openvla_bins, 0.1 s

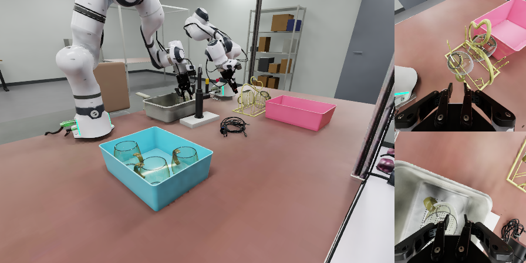R -59 -204 1303, 22 92 33, 92 -9 -37, 44. L 258 -277 1379, 48 73 48, 17 46 -87, 30. Camera 429, 1 -91 -40

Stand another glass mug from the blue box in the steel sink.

128 126 128 128 128 128 129 128 128 128 128 128 128 88
